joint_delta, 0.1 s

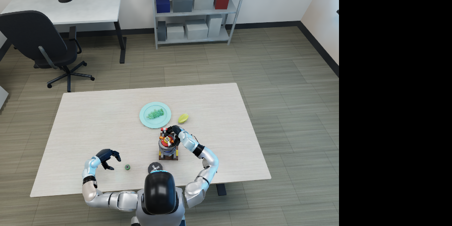R joints -76 -54 52 -3 40 56 4, 332 -47 211, -29 89 -34, 95 24 -19, 69, tips -58 42 112, -57 124 119, -62 49 36. L joints -20 68 -14 33 -15 -40 -37, 240 265 143, -35 -47 -81, 82 -57 -2, 46, tips 4 54 125, 4 109 132, 42 42 54. Camera -154 -32 1215, 56 -3 -83, -7 -100 -1

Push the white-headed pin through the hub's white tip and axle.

R492509510516497501507485t500504500i501496500m500500500 L500500500500500500500506t500501500i500500500m500500500
